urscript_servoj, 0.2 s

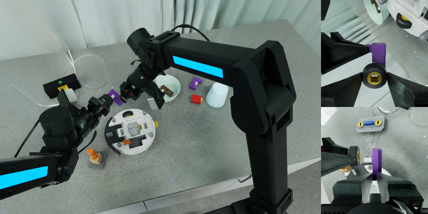R joints 24 121 96 -43 -29 162, 407 27 177, 7 58 -81, 76 -56 -33, 8. L joints -16 97 31 48 20 -52, 393 82 190, 75 -57 -33, 8 58 -81, 40. Camera 28 15 713, 50 -15 -85, -26 -96 1
servoj([0.4214, 2.1055, 1.6757, -0.7497, -0.5032, 2.8189]) # right
rq_move(231) # right
servoj([-0.2778, 1.6982, 0.5401, 0.8327, 0.3483, -0.9002]) # left
rq_move(133) # left

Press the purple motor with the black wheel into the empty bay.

servoj([0.4205, 2.1033, 1.6753, -0.7515, -0.5087, 2.8204]) # right
rq_move(255) # right
rq_move(255) # left
